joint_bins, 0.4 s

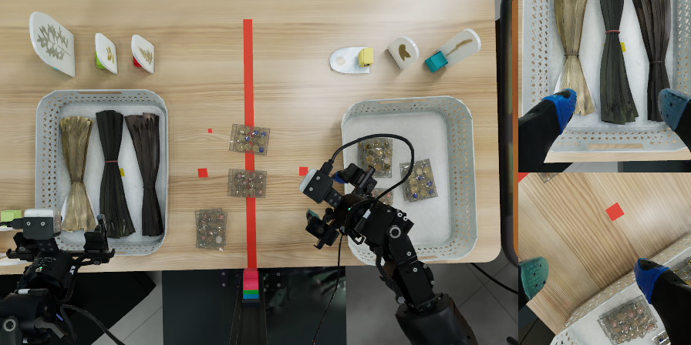R joints 7 37 -23 99 36 31 -68, 253 -145 103, 19 28 -94, 81 -59 -1, 71. L joints 37 -41 -24 114 -46 -2 50, 226 295 153, 57 -2 -82, -2 -100 1, 70. Camera 302 -13 855, 0 -1 -100, -3 -100 1

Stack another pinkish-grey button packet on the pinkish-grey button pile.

167 113 79 102 121 151 145 193 128 128 128 128 128 128 128 187
